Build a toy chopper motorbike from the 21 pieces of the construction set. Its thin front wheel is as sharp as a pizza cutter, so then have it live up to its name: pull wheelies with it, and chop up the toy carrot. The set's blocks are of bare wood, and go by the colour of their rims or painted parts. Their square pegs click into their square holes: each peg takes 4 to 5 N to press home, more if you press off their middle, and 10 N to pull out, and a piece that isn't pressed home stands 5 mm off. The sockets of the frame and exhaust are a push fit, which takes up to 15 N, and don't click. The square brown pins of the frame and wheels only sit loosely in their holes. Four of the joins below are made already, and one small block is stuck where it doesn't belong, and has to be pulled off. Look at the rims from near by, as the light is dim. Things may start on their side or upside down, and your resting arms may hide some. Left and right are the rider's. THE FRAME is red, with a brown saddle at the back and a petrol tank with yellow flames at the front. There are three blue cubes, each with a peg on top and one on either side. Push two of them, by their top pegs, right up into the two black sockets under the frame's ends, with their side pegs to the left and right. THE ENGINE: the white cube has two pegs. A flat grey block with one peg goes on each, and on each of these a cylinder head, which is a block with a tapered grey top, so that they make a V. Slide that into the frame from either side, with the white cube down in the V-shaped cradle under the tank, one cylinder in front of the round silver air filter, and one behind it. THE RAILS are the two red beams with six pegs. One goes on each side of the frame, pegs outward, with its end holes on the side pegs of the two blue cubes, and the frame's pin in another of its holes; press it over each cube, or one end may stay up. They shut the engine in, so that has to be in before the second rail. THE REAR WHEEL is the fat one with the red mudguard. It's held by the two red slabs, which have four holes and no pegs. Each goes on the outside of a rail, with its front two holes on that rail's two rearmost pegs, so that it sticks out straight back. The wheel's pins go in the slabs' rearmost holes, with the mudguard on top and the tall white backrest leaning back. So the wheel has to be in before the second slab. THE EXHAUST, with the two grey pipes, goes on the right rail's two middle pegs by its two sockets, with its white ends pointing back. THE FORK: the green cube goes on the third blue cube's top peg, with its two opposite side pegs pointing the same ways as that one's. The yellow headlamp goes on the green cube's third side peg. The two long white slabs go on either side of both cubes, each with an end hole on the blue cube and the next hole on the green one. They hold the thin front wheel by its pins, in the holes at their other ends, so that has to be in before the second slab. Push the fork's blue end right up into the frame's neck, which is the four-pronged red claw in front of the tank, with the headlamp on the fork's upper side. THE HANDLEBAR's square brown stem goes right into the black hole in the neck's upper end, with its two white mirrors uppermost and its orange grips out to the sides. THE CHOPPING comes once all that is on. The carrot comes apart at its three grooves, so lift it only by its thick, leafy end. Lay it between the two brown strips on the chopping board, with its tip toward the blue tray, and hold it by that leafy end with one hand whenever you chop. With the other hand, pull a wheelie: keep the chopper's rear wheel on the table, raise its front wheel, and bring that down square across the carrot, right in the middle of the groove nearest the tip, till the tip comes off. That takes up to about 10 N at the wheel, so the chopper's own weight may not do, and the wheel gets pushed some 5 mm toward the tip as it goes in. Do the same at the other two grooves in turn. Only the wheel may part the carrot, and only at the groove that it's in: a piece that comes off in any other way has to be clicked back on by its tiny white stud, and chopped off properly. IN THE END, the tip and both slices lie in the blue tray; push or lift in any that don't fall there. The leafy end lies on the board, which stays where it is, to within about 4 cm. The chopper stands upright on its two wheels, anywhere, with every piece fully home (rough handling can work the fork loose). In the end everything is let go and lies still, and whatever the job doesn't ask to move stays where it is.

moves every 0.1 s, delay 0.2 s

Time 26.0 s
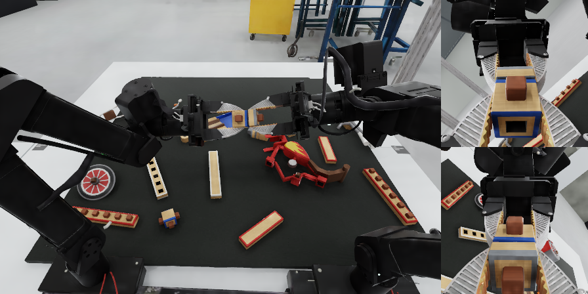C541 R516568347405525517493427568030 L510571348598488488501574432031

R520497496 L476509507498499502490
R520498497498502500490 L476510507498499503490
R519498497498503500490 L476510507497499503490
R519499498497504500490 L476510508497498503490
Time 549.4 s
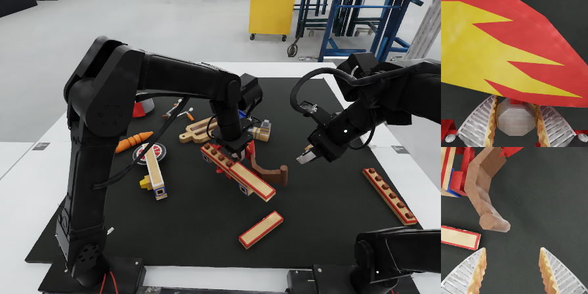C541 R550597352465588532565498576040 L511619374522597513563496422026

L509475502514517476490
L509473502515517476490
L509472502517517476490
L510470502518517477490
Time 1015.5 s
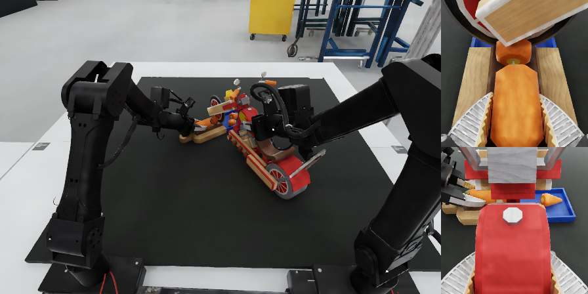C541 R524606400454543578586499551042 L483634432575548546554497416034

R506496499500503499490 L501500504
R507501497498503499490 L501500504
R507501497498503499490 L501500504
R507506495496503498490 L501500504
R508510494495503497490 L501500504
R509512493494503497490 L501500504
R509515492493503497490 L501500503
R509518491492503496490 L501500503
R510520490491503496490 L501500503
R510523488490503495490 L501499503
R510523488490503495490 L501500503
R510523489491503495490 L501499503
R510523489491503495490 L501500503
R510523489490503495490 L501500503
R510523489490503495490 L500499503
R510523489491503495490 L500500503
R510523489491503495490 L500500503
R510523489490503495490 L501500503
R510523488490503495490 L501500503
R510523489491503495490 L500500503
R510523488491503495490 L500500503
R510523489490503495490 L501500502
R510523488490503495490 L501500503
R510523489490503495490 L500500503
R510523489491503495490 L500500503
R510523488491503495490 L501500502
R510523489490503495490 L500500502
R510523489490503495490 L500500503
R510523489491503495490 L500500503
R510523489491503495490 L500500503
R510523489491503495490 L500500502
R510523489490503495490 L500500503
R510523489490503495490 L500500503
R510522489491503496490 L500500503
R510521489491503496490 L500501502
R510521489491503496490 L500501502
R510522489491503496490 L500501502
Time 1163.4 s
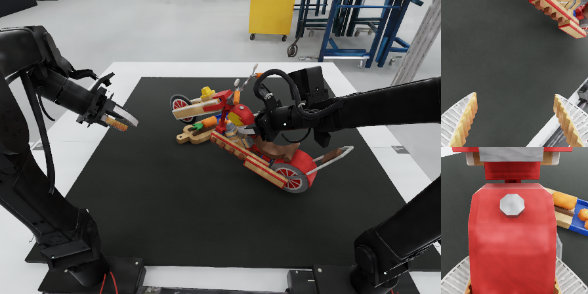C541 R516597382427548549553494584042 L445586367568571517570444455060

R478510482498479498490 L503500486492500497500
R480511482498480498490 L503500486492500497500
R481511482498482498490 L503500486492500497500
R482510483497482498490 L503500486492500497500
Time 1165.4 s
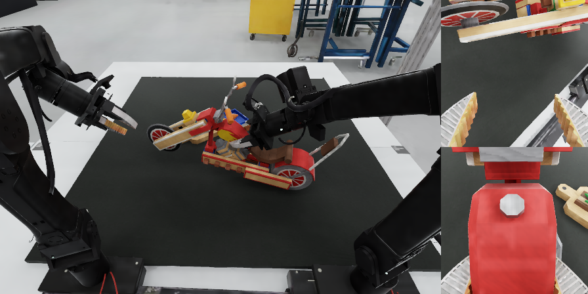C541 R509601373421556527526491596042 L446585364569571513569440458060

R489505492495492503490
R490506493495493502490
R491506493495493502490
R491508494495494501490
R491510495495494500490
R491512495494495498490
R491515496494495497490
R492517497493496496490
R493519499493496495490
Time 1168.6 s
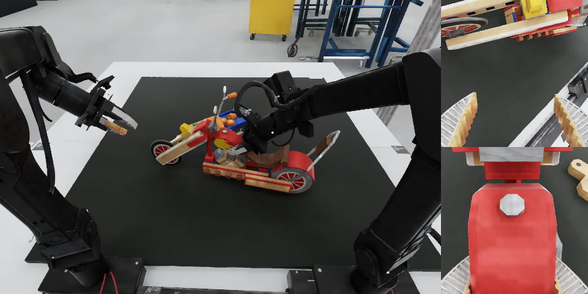C541 R507609374428566521524496597042 L446585364570571512568440459060

R495508493495496500490
R496508493495496500490
R496508493495496500490
R496510493495496500490
R497512493494497499490
R498514492493497499490
R499517492493498498490
R500519492492498498490 L504500504498500500509
R501521492492498497490 L508500507496500500510
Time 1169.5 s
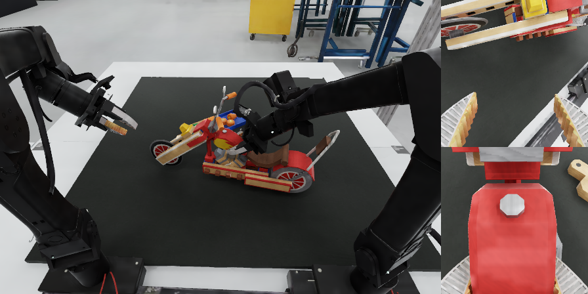C541 R507609374428566521524496597042 L446585364570571512568440459060

R500522492491498497490 L519501516491500500518
R500522492492498497490 L529502522487500500513
R500519492492498498490 L523502518490499501506
R500517492493498498490 L522503521489498502510
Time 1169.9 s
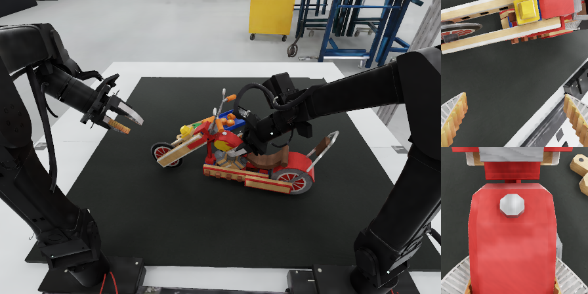C541 R507611374428567520524497597042 L449585366570571507567437462078

R500518492492498498490 L524503523488497502509
R500519492492498498490 L523503524489498502505
R500519492492498498490 L528506522487498503500
R500520492492498498490 L527506521487498503500
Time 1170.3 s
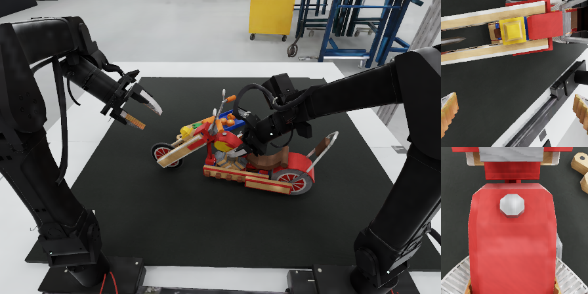C541 R507611374429567520524498597042 L458585373571571498567432469090

R500519492492498498490 L524505518488498503500
R500519491492498498490 L521509511489498503500
R500519491492498498490 L517511505491498503500
R500518491492498498490 L516510503493499502500
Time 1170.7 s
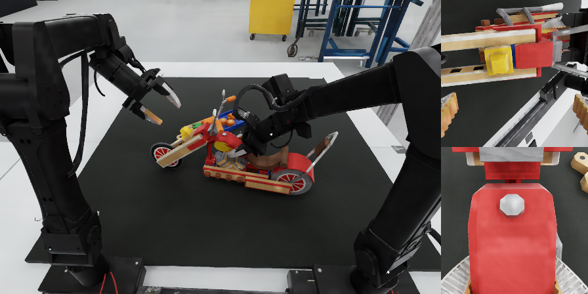C541 R507611374429567520524498597042 L468586381570571489568430478090

R500518491492498498490 L511508503495499502500
R500518491492498498490 L509509504
R500518491492498498490 L508509503
R500518491492498498490 L509510503
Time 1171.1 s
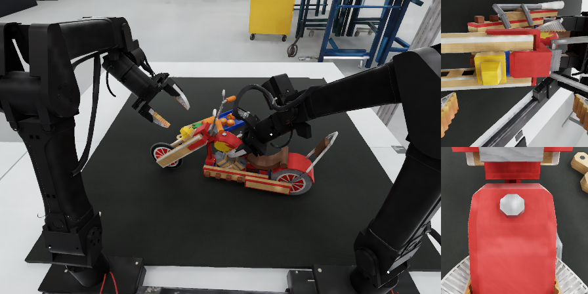C541 R507611374429567520524498597042 L472588381569570484569429484090

R501517491493498498490 L509512503
R502515491494498498490 L507513502
R502515490494498498490 L507515500
R502514490494498498490 L507514500
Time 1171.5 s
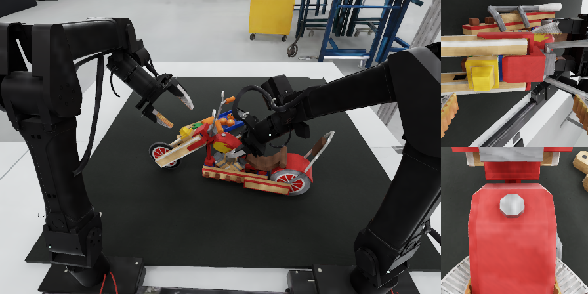C541 R507612374428567518524499597042 L474589381569571485569429485090

R503514490494498498490 L505512500
R503515490494498498490 L504508501
R503515490494498498490 L502506501
R503515490494498498490 L502505501
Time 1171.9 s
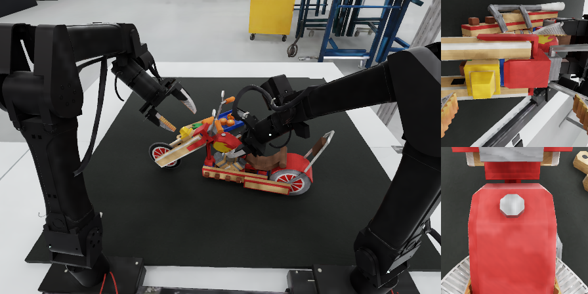C541 R507612374428567518524499597042 L476591381569571484569429486090

R503514490494498498490 L502505500
R503515490494498498490 L502505500
R503514490494498498490 L501505500
R503514490494498497490 L501505500
R503514490494498497490 L502505500
R503514490494499497490 L502505500
R504514490495499497490 L501505500
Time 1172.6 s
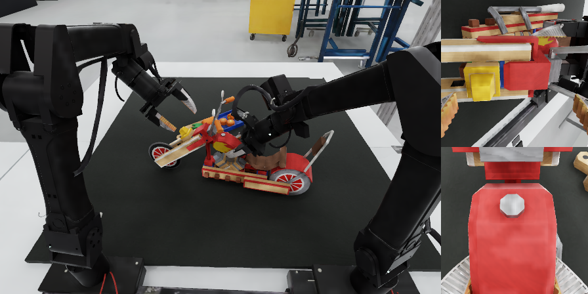C541 R506612375428567518524500597042 L476591381569571484569429486090

R504514490495499497490 L501505500
R504514489495499497490 L502505500
R504514489495499497490 L502505500
R504515489495499497490 L501505500
R504514489495499497490 L501505500
R504514489495499497490 L501505500
R504514490495499497490 L502505500
R504514489495499497490 L502505500
R504514489495499497490 L501505499
R504515489495499497490 L501504499
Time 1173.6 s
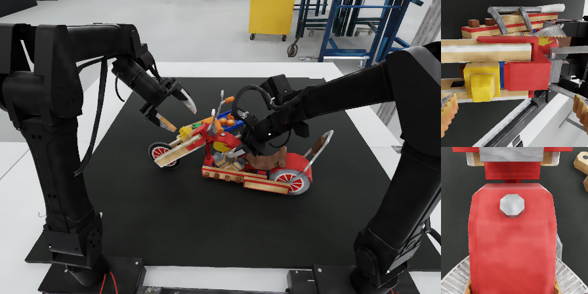C541 R506612375428567518524500597042 L476591381569571485569429486090

R504515489495499497490 L501504499
R504514490495499497490 L501503500
R504514489495499497490 L501503499
R504514489495499497490 L501502499
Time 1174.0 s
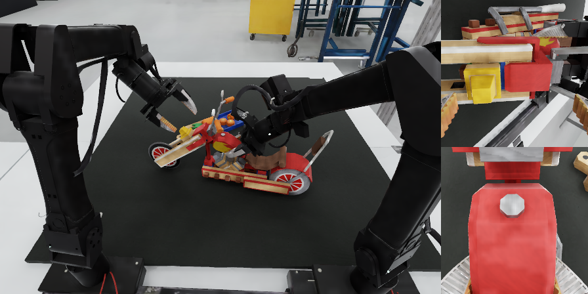C541 R506612375428567518523500597042 L476592382569571485569429485090

R504514489495499497490 L501503499
R504514489495499497490 L501502499
R504514490495499497490 L501502499
R504514490495499497490 L500502499
R504514490495499497490 L501502499
R504514490495499497490 L501502499
R504514490495499497490 L502505499
R504514490495499497490 L504507498
R504514490495499498490 L506509498502501501500
R504513490495499498490 L507509498502501502500
R504513490495499498490 L506509499503501502500
R504513491495499497490 L506509499503501502500
R504513491495499497490 L503507500503501502500
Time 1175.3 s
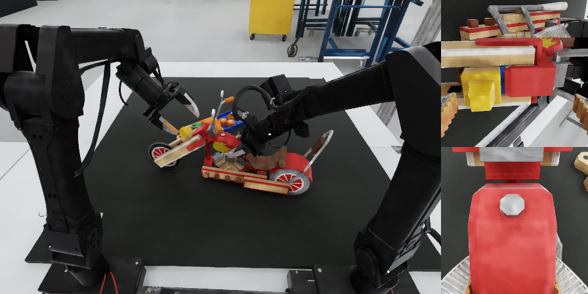C541 R506612374428567517523500597042 L478594381569571483569429485090

R504513491495499497490 L503506500503501502500
R504513491495499497490 L503507500503501502500
R504513491495499497490 L502507499503500502500
R504513491495499497490 L501506499503500502500
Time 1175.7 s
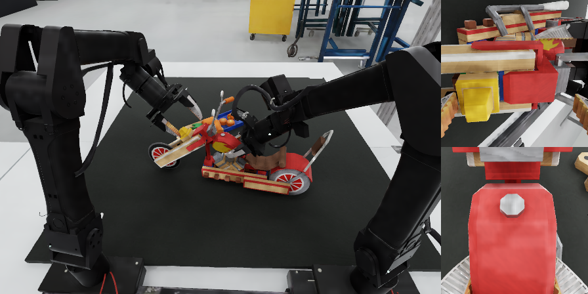C541 R506612374428567517523500597042 L480596380569571483569429485090

R504513491495499497490 L499504500503500502500
R504513491495500497490 L499501501504500502500
R504513491495500497490 L499501501504501502500
R504513491495500497490 L499501500503501502500
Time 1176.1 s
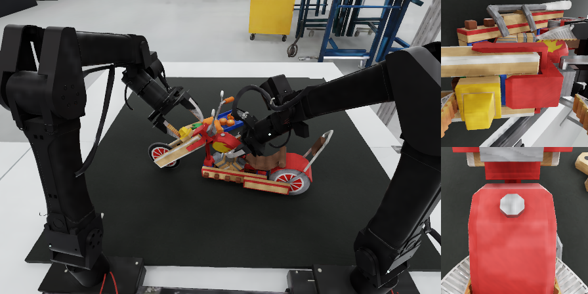C541 R506612374428567517523500597042 L480597380568571483569430485090

R504513491495500497490 L499501500503501502500
R504513491495500497490 L499501500503500502500
R504513491495500497490 L499501500503500502500
R504512492495500498490 L499501500503501502500
R504512492496500498490 L499500500503501502500
R504512492496500498490 L499500500503501502500
R504512493496500498490 L500500500503501502500
R504512493496500497490 L500500500503501502500
R504512493495500497490 L500500500503501502500
R504512493495500497490 L499500500503501501500
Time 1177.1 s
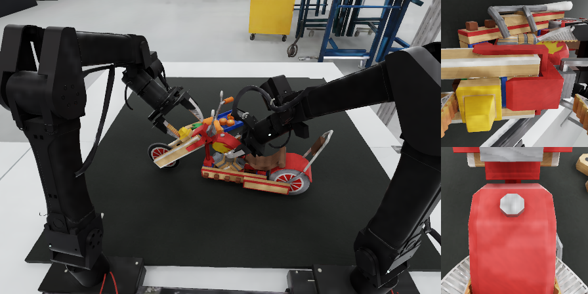C541 R506612374427566517522500597042 L480597380568571483570430485090

R504512493496500497490 L499500500503500501500
R504512493495500497490 L499500500503500501500
R504510494496500497490 L499500500503500501500
R503508495497500498490 L499500499503500501500
R502507496
R501505497498500499490
R501504498499500499490 L499499499503501501500
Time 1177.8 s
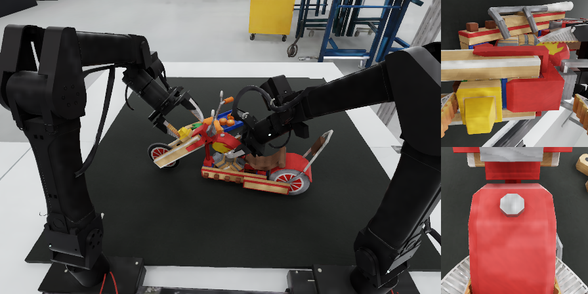C541 R506612374427566517522500597042 L480597380568572483570430485090

R500502499 L499498499503501501500
R500503499 L499498499
R501503498 L500498499
R501503499 L500498499
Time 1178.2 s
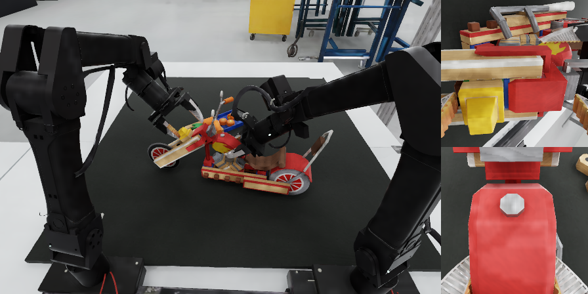C541 R506612374427566517522500597042 L480598380567572483570431485090

R500502499 L500497499
R500502499 L500497500
R500502499 L499497500
R500502499 L499497500
R500502499 L499497500
R500502499 L500497500
R500502499 L500497500
R500502499 L500497500
R500502499 L500497500
R500502499 L500497500
L500498500
R500502499
R500502499
hold
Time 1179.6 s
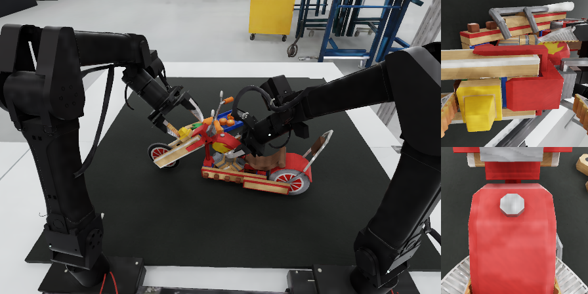C541 R506612374427566517522500597042 L480597380567573484571431483090

hold
R501502500
R501502500
R501502500
hold
R501502500 L501502498
R501502500 L501504498499499500500
R501502500 L502504497
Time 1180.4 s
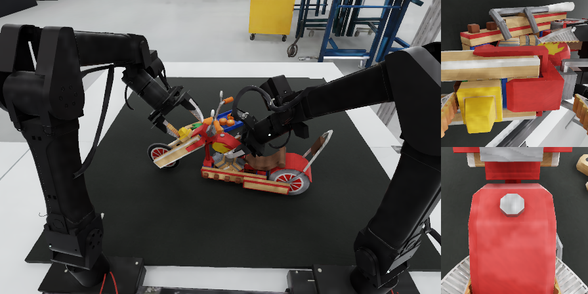C541 R506612374427566517522500598042 L480597380567573485571431483090

R501502500 L502504498
R501502500 L503503499
R501502500 L504502500
L505502501
